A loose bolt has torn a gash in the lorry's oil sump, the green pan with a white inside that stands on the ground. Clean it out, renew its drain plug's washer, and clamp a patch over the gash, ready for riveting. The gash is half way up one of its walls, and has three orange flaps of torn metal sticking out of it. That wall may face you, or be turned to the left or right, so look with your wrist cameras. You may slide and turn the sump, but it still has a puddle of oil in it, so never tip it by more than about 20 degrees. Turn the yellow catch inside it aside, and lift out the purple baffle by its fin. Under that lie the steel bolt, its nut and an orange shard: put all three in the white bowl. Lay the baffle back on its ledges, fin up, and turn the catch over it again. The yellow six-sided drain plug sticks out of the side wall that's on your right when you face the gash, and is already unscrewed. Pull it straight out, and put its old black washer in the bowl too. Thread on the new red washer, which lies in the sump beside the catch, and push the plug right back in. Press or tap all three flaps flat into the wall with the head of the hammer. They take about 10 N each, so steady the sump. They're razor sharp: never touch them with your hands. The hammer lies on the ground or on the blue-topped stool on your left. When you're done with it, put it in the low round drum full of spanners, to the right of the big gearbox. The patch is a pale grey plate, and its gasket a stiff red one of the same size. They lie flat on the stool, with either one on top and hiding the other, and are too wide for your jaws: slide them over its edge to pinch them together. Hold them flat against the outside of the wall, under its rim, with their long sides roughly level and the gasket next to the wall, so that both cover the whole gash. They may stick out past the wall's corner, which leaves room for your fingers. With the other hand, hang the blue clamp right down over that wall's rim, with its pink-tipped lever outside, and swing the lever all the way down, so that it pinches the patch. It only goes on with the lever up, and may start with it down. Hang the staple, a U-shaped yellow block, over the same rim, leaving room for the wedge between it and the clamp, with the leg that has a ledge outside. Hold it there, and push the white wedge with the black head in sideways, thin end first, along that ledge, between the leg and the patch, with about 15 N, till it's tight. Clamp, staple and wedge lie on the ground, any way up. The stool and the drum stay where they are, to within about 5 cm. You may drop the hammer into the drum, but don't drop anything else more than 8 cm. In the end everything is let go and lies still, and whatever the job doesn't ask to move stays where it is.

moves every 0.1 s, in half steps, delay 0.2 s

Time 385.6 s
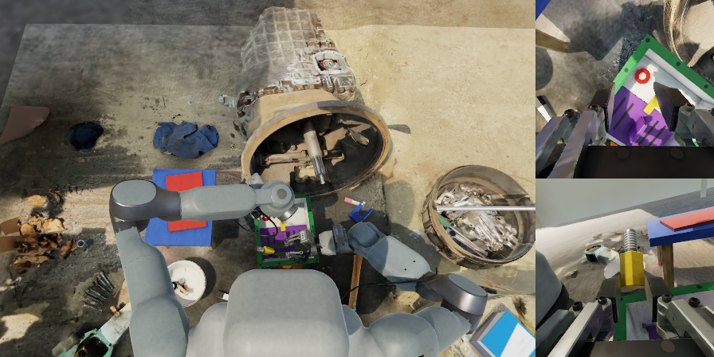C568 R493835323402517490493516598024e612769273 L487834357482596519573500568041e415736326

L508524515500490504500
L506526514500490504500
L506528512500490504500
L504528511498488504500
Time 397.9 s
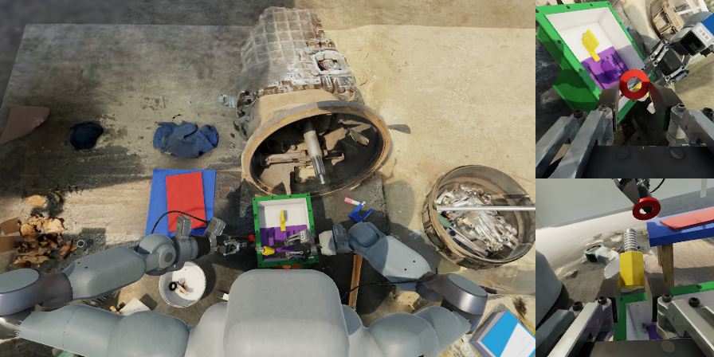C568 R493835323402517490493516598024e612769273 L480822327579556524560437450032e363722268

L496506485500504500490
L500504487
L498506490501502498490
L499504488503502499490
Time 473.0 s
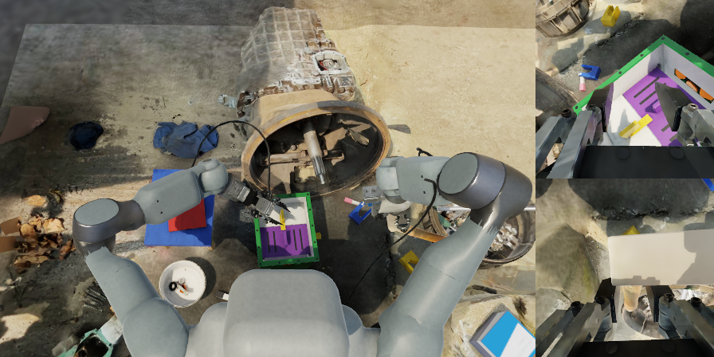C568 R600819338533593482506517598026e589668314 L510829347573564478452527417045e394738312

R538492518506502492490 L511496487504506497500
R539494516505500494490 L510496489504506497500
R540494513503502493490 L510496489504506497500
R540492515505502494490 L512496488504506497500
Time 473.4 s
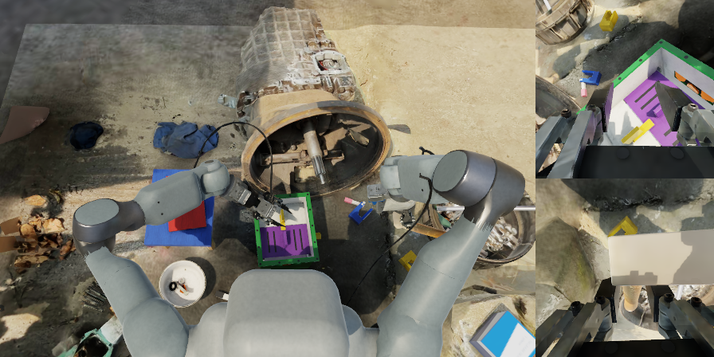C568 R606818340536592484507515599026e587667314 L511828346574563477449530419045e394738312

R540492515505502494490 L512496488504508497500
R540492515505502494490 L512496488505508498500
R539494516505502494490 L511496490505506498500e500510496
R540494515505500494490 L512494488504506495500e500510496
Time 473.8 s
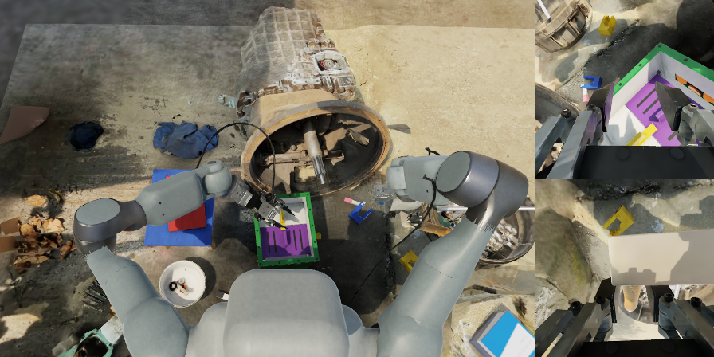C568 R612818341539591485507513599026e588667314 L513828344574563476446533423045e394738312

R541494511505498494490 L512496488504506497500
R540496508504498495490 L510500489504506497500
R540496508 L512496488504506497500
R540494508504500495490 L510498489504506497500
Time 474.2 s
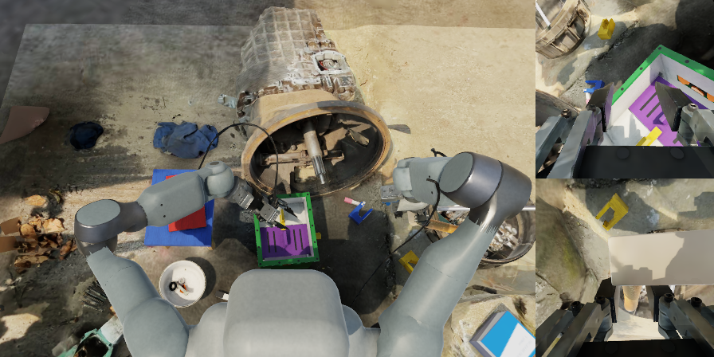C568 R618818342541591488505510599026e590668313 L515827343574563475444537426045e395739312

R543492512505498494490 L512496488504506497500
R541494511504498495490e532506484 L512498488504506497500
R540496510504498495490e538508481 L512496488504506497500
R540494510504500495490 L512496488504506497500
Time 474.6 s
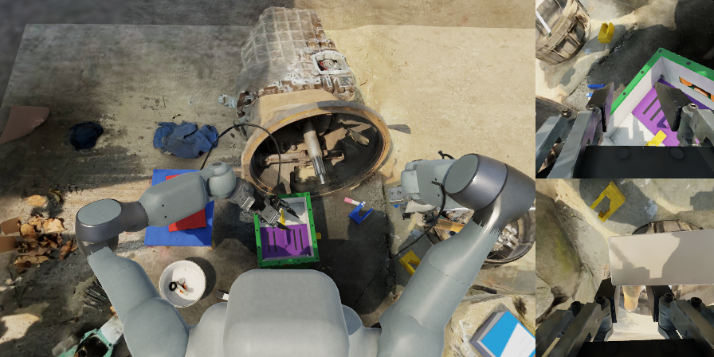C568 R625819342542590491503509600026e593668311 L516826342574562475442541430045e395739312

R536492513504498495490 L512496488504506497500
R540494513504496495490 L512496488504506497500
R544494510504498495490e535506479 L512496488505506498500
R544494510504498497490e542508473 L514496489506506496500
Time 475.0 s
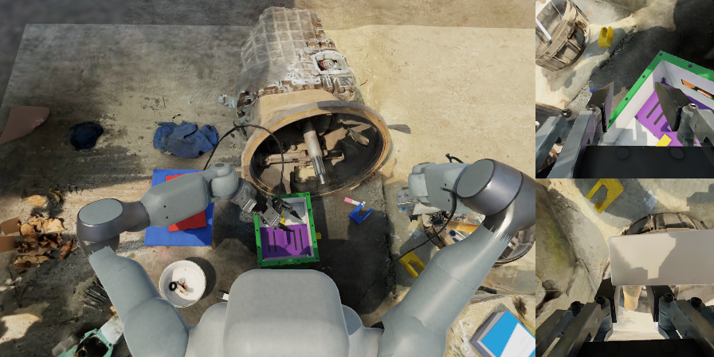C568 R630819343543590493499508600026e599670308 L518826341574562474440544433045e396739313

R541494511505498498490 L514496489504506495500
R538494514506498496490 L511496490504506497500
R541492511504498495490 L512498488504506497500
R542494509504498495490e534510474 L509496491e504512497
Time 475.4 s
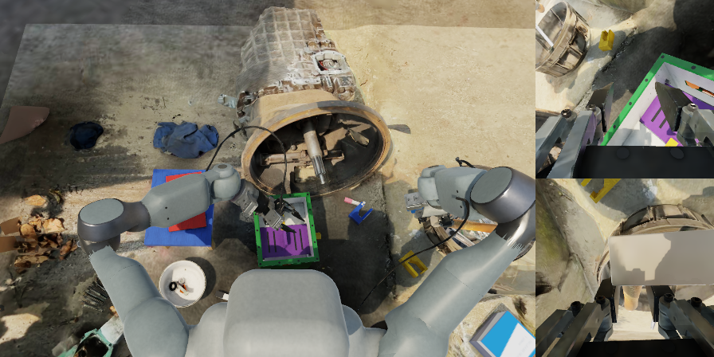C568 R636820343543590496497506600026e605671305 L520825339574562474439548437045e396740313

R544492510504498495490e542512469 L505498494e502512496
R541494511506498496490 L503500495
R538494514506496496490 L500502496
R542492514504498495490 L500502496
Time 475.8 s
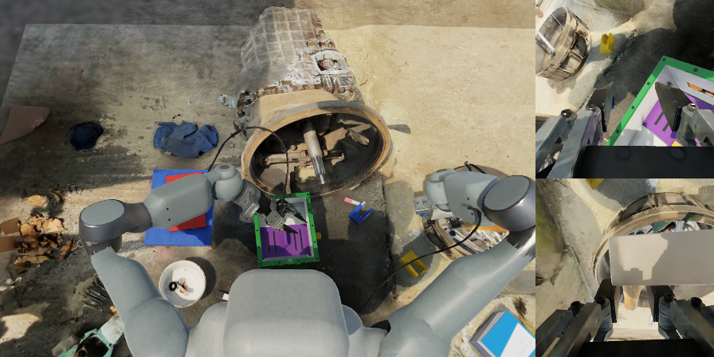C568 R641820342544590498494505600026e609673301 L521824339575561474438549438045e396741313

R544492510504498495490e535514468 L500502496
R545492513504498495490e543518461
R540494510505500498490
R526492515
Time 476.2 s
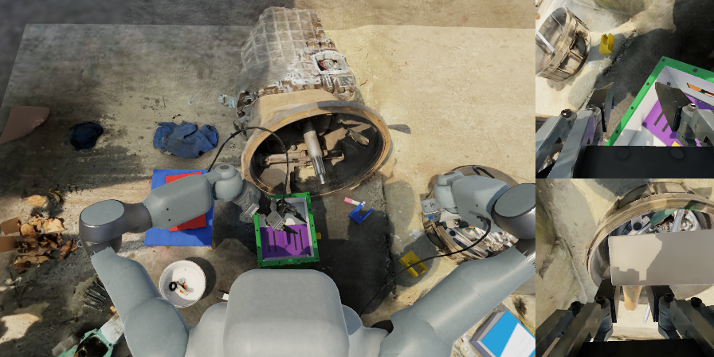C568 R648821342545590500491505599026e613674298 L521825339575561473438548438045e396741313

R529490514504500495490
R532492511504498495490e526512473
R537492511504498495490e532516466
R531492510505502498490
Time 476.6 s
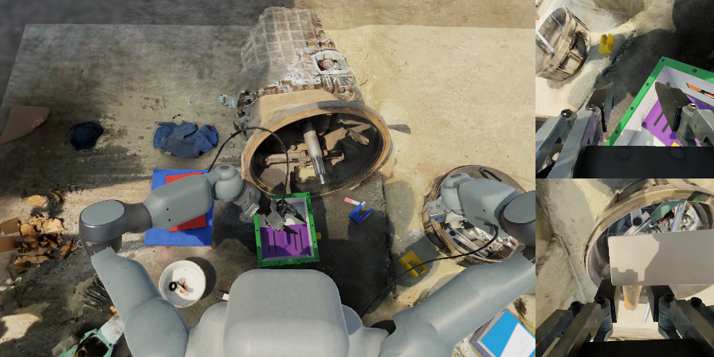C568 R651821343545589502487504599026e617676294 L521825338575561473438548438045e396741313

R528490516506500496490
R530488517504500495490
R531490510504500495490e520514476
R528490511e525518470
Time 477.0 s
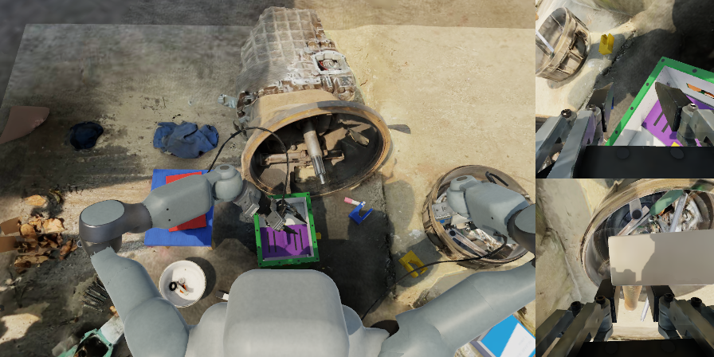C568 R655822343545589504486503599026e622679289 L521825338575561473438548438045e396741313

R522492510
R521490517504500497490
R524490516
R523490511504500495490e517512479
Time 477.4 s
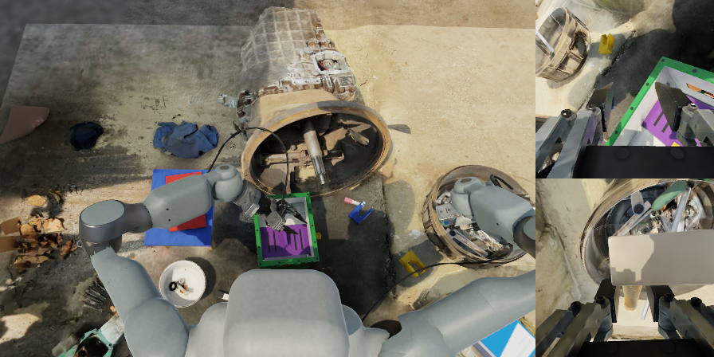C568 R657822343544589504486502599026e625681286 L521825338575561473438548438045e396741312

R524492509e518514476 Le500510496
R520492510 Le500510496
R520490514504500497490
R524490514
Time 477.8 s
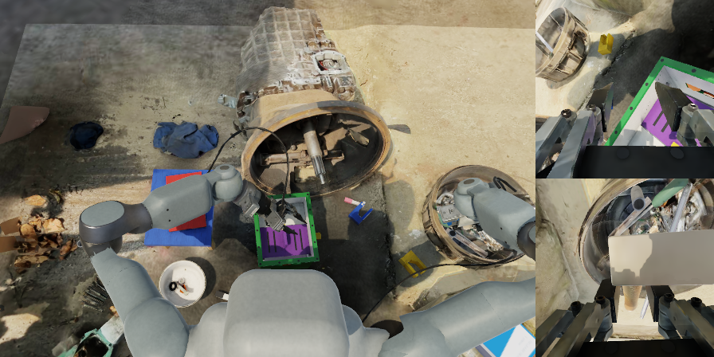C568 R659822342545589505485502599026e627683284 L521825338575561473438548438045e396742312

R525490512504500495490e513510482
R526490510504500495490e515512478
R520492510
R515488514
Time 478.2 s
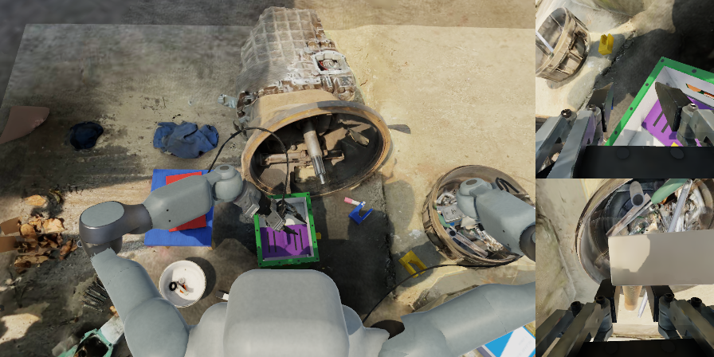C568 R661822342545589506484502599026e628684282 L521825338575561473438548438045e396742312

R515488516
R514488513
R514488513
R512488512
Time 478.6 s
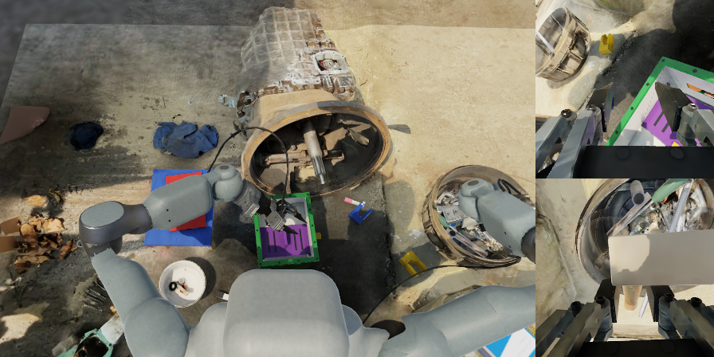C568 R662822343545589506484502599026e629684281 L521825338575561473438548438045e396742312

R509492509
R506494505
R505496503
R504498502
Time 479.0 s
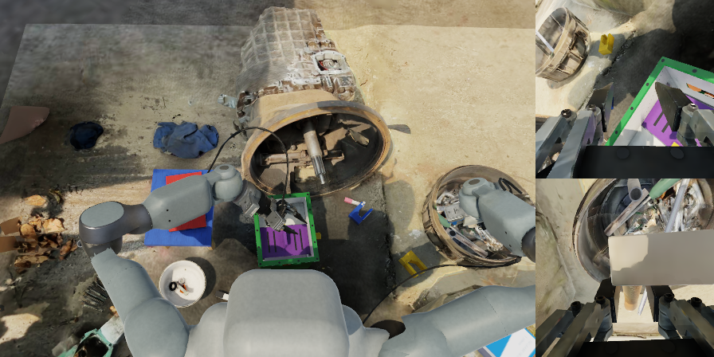C568 R663821344546589507484501599026e629684281 L521825338575561473438548438045e396742312

hold
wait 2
R512520517499504506490
R525542536500510513490
R526532533499510511490
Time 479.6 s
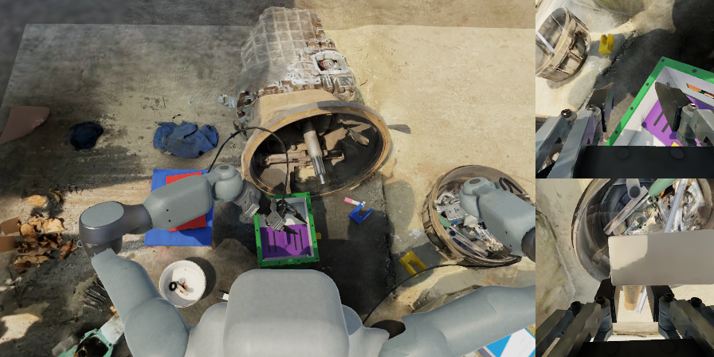C568 R663823345544590506485501599026e628686283 L521825338575561473438548438045e396742312

R528536529501510507490
R524552529500510509490
R517544519498506508490
R520546514498504504490
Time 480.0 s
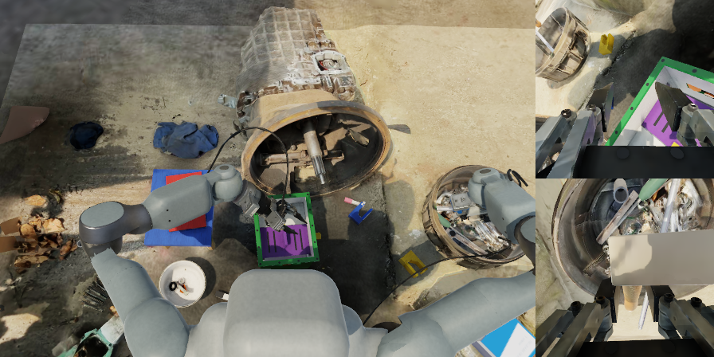C568 R667832351537593503493500600026e626694290 L521825338575561473438548438045e396742312

R515560514500504504490
R508550506e497548516
R510548503499504502490e497548510
R509552504
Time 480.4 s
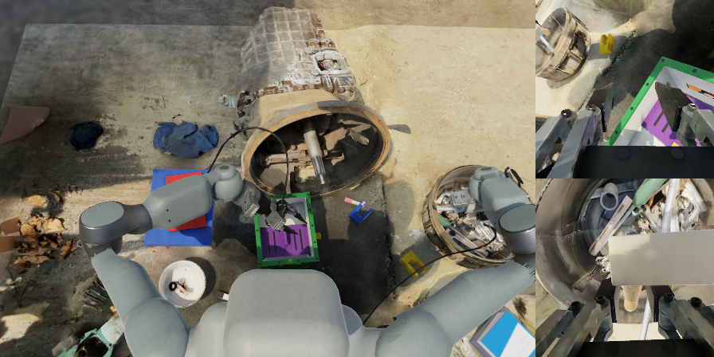C568 R670842354534594502494500600026e624703297 L521825338575561473438548438045e396742312

R506552501
R507528499
R507522499
R504526500501502503490
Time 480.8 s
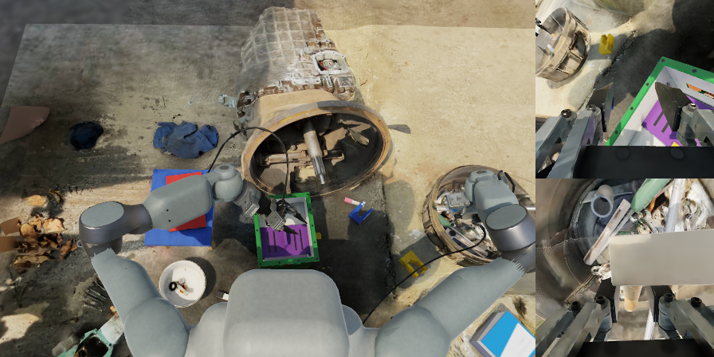C568 R670851355534594501496500600026e622711300 L521825338575561473438548438045e396742312

R503528499
R506520496
R508516497
R505514498
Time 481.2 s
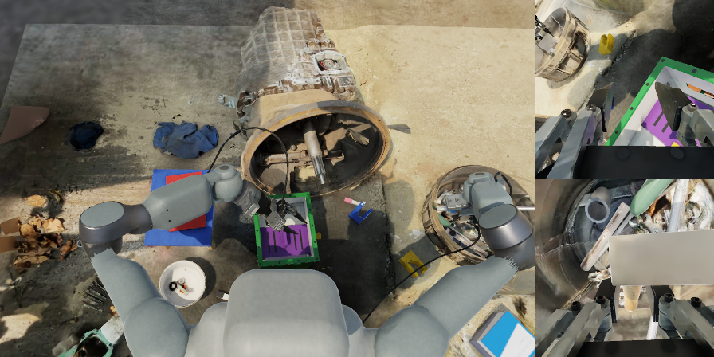C568 R671855356533594501496500600026e621715301 L521825338575561473438548438045e396742312

R503514499
R505514498499502502490
R504514497
R503508495
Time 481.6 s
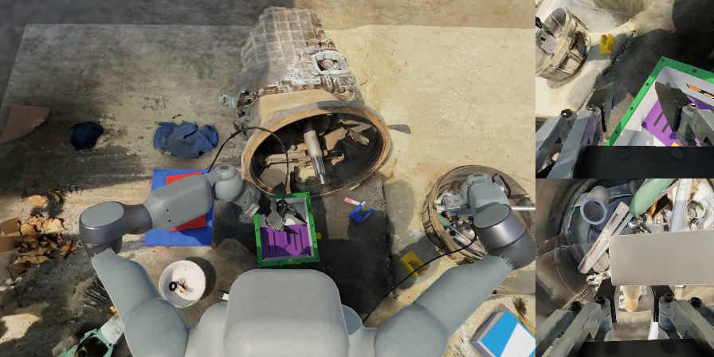C568 R671858357533594501497500600026e620718303 L521825338575561473438548438045e396742312

R500506491
R498504490
R498504490
R497504492
